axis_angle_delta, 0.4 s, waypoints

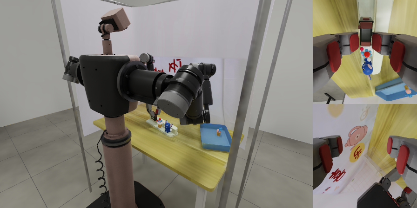R 567 -81 233, 50 64 -58, -72 -6 -69, 105. L 394 56 94, -6 -18 -98, 96 -27 -1, 25. Camera -414 -637 572, 72 61 -34, 64 -76 0

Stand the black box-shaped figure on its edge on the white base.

right position: 0.0 0.0 0.0; rotation: 0.60 -0.29 0.75 0.1; gripper: 10.6
left position: -0.5 -0.7 -0.2; rotation: 0.84 0.40 -0.35 3.3; gripper: 2.4
